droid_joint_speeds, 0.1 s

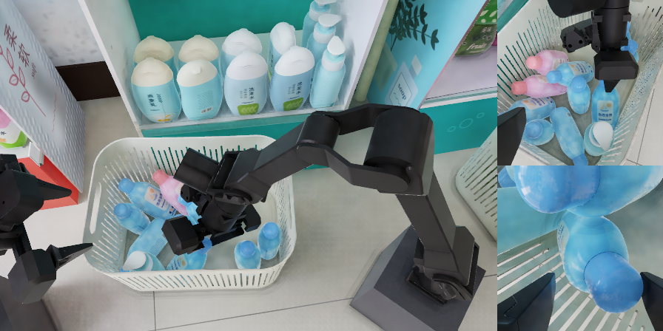R joints 16 124 60 -9 -24 42, 121 1 118, -23 44 -87, 34 -80 -50, 50. L joints -3 45 38 -38 3 2, 105 155 354, 28 -66 -70, -92 -39 1, 86. Camera -112 -63 887, 46 -5 -89, -11 -99 0

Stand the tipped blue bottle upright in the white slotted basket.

[-0.01, -0.01, 0.02, -0.08, 0.06, -0.03, 0.52, 0.00, 0.00, 0.00, 0.00, 0.00, 0.00, 0.00]
